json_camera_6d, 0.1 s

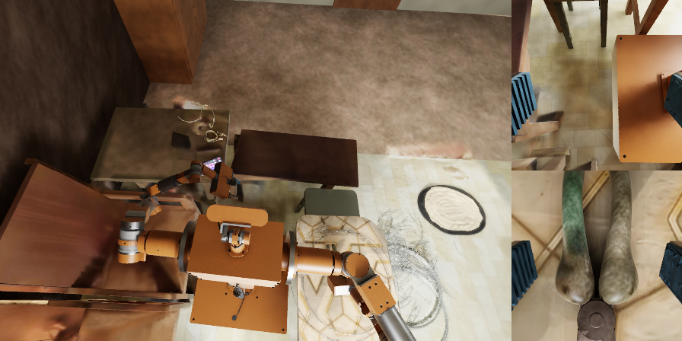R 404 492 1248, -8 -14 99, 100 -6 7, 76. L -102 99 1317, 56 43 71, -10 88 -46, 81. Camera 1362, 2 -46 -89
{"right": {"position": [0.404, 0.492, 1.248], "rotation": [-0.049, -0.989, -0.141, 0.996, -0.059, 0.068], "gripper": 0.076}, "left": {"position": [-0.102, 0.099, 1.317], "rotation": [0.825, -0.189, -0.533, -0.096, 0.881, -0.463], "gripper": 0.081}}

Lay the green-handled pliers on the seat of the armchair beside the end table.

{"right": {"position": [0.403, 0.497, 1.261], "rotation": [-0.055, -0.988, -0.145, 0.996, -0.065, 0.066], "gripper": 0.076}, "left": {"position": [-0.102, 0.099, 1.317], "rotation": [0.825, -0.190, -0.533, -0.096, 0.881, -0.463], "gripper": 0.080}}
